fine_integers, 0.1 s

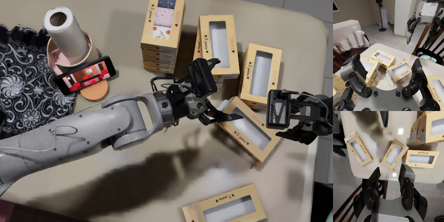R 417 -200 244, -5 43 -90, 100 8 -1, 53. L 463 -78 259, 54 -83 -12, -84 -54 -3, 121. Camera 227 14 884, 24 5 -97, 22 -98 0
41674,-20038,24379,-18890,-20322,-4137,5302,46345,-7848,25885,17182,-9734,15571,12054

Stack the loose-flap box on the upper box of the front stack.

41692,-20014,24360,-18881,-20330,-4144,5006,46468,-8048,25791,17213,-9735,15589,12022
